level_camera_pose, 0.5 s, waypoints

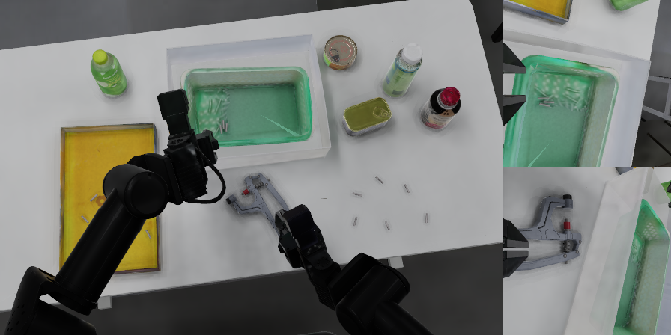R 66 1328 264, -37 64 67, 88 0 48, 3. L -106 1232 408, 4 84 54, 97 -16 19, 23. Camera 1368, 0 96 27, 100 0 0
R517832316463564567588500548003 L474808352504584554597484519023

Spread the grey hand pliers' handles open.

R516833315463564567588500548002 L462811338499591540591484538024
